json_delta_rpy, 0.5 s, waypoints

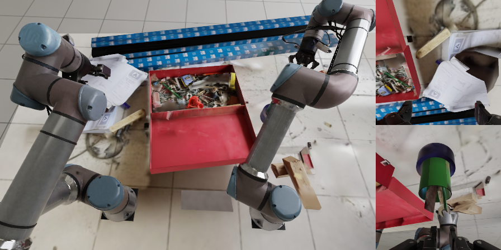R 556 -451 255, -78 27 -57, -33 -94 -1, 20. L 371 388 410, 46 2 -89, -1 100 2, 88. Camera -168 24 1023, 50 2 -87, 5 -100 1

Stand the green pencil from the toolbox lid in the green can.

{"right": {"position": {"x": 2.0, "y": -0.9, "z": 11.8}, "rotation": {"roll": -0.5, "pitch": 0.2, "yaw": -0.6}}}
